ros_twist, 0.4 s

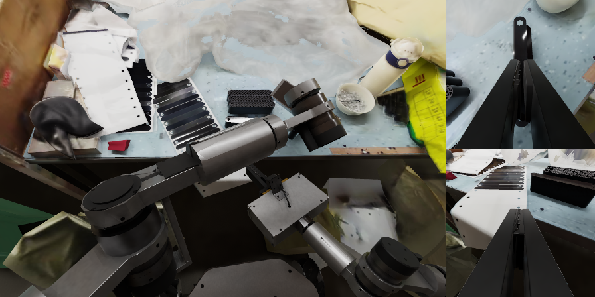R 363 20 41, 83 38 -41, 41 -91 -1, 0. L 499 -151 63, 37 -47 -80, -78 -63 0, 4. Camera 189 152 555, 43 -12 -90, -14 -99 7

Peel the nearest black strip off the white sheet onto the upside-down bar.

right_twist: {linear: {x: 0.000, y: 0.000, z: 0.000}, angular: {x: 0.00, y: 0.00, z: 0.00}}
right_gripper: {position: 0.000}
left_twist: {linear: {x: -0.006, y: -0.002, z: -0.012}, angular: {x: 0.03, y: 0.01, z: -0.01}}
left_gripper: {position: 0.014}
